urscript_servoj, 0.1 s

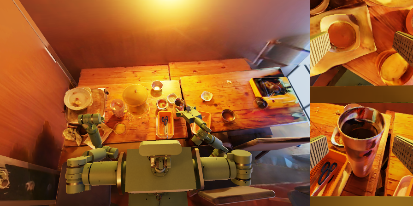R joints 125 -88 39 125 -1 -102 -143, 477 -196 234, 75 26 -61, 32 -95 -1, 85. L joints -111 -101 100 -135 18 141 -38, 387 443 142, 27 2 -96, 63 -76 16, 85. Camera -119 22 1366, 49 -1 -87, -4 -100 -1
servoj([2.1816, -1.5278, 0.6817, 2.1853, -0.0170, -1.7754, -2.4933]) # right
rq_move(0) # right
servoj([-1.9397, -1.7714, 1.7519, -2.3505, 0.3141, 2.4670, -0.6697]) # left
rq_move(0) # left

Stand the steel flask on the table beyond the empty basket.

servoj([2.1701, -1.5149, 0.6841, 2.1028, -0.0169, -1.6804, -2.4951]) # right
